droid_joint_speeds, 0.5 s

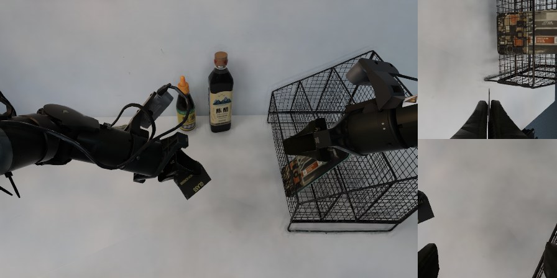R joints 13 70 -55 37 47 -27, 289 -127 257, 43 56 -71, 46 -81 -37, 73. L joints -15 91 -52 -70 49 29, 297 56 182, 18 -76 -62, -7 -64 77, 1. Camera 16 21 556, 69 1 -73, 0 -100 -2

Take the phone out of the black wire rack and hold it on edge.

[-0.46, 0.02, 0.03, -0.27, 0.15, 0.47, 0.45, 0.75, -0.51, 0.27, 0.67, 0.27, 0.68, 1.00]
